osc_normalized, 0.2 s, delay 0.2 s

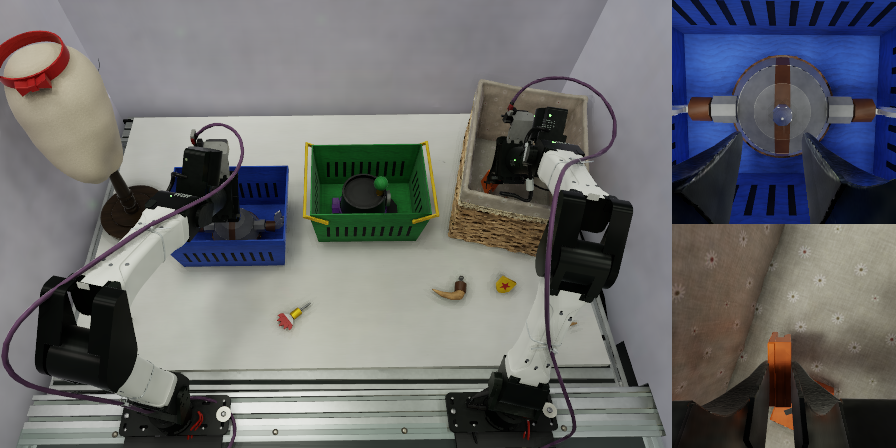R 503 -369 83, 62 19 -76, 9 -98 -17, 14. L 389 239 129, 70 1 -72, 1 -100 -1, 42. Camera -162 3 941, 53 0 -85, -1 -100 0

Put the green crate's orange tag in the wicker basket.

[0.003, -0.002, 0.003, -0.005, 0.001, -0.001, 0.21, 0.000, 0.000, 0.000, 0.000, 0.000, 0.000, 0.11]
